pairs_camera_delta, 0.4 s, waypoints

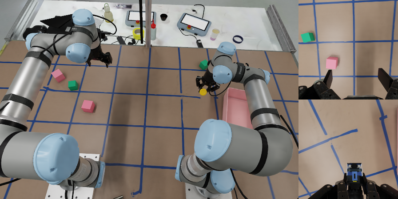R 316 -49 1041, -11 58 81, 91 38 -15, 31. L -267 -179 934, -7 40 91, 100 7 4, 88. Camera 1095, 1 -48 -88

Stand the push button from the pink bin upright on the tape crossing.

R: position x=-159 y=-32 z=+37 rotation rx=-18.0 ry=-6.0 rz=+5.5 grip=-31
